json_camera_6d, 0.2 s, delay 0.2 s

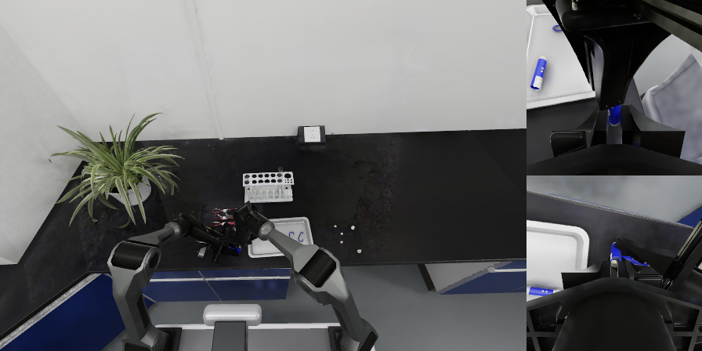R -87 254 876, -17 60 78, -96 8 -27, 7. L -104 286 904, 76 52 39, -17 73 -66, 12. Camera 921, -3 -63 -77
{"right": {"position": [-0.087, 0.254, 0.876], "rotation": [0.226, 0.794, -0.564, -0.959, 0.080, -0.271], "gripper": 0.007}, "left": {"position": [-0.104, 0.286, 0.904], "rotation": [0.630, -0.437, -0.642, -0.166, 0.732, -0.660], "gripper": 0.012}}

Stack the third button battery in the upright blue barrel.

{"right": {"position": [-0.086, 0.250, 0.866], "rotation": [0.225, 0.805, -0.548, -0.956, 0.075, -0.283], "gripper": 0.003}, "left": {"position": [-0.103, 0.287, 0.904], "rotation": [0.629, -0.437, -0.643, -0.167, 0.732, -0.661], "gripper": 0.000}}
